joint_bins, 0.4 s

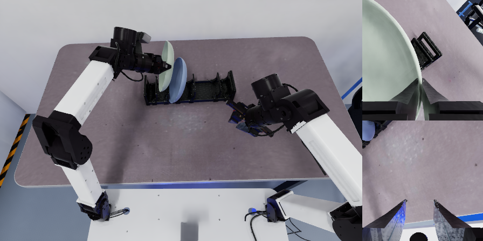R joints 25 70 75 -68 -13 55, 235 -146 224, 29 40 -87, -37 -79 -49, 30. L joints -17 106 104 -42 36 -4, 445 67 254, 38 -73 -57, -57 -67 49, 3. Camera -87 6 818, 49 2 -87, 1 -100 -2

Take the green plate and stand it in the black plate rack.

128 128 128 128 128 128 90 130 122 95 160 130 124 0
